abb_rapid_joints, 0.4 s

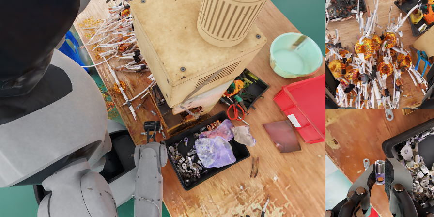R joints -81 -37 42 -130 -66 -3 72, 227 -152 90, 21 18 -96, 89 -44 11, 12. L joints 79 -54 -113 -125 37 -6 -75, 461 347 411, 81 -22 -55, -26 -96 0, 121. Camera 180 -269 996, 16 29 -94, 88 -48 0
T_ROB_R: MoveAbsJ [-81.1,-36.9,41.5,-129.9,-65.6,-2.6,72.0], vmax, fine, tool0;
T_ROB_R: g_MoveTo 11.6;
T_ROB_L: MoveAbsJ [78.6,-53.5,-112.5,-125.2,36.7,-6.0,-75.5], vmax, fine, tool0;
T_ROB_L: g_MoveTo 120.6;

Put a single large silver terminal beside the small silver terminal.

T_ROB_R: MoveAbsJ [-85.5,-42.3,36.4,-126.7,-74.1,4.3,70.8], vmax, fine, tool0;
T_ROB_R: g_MoveTo 0.0;
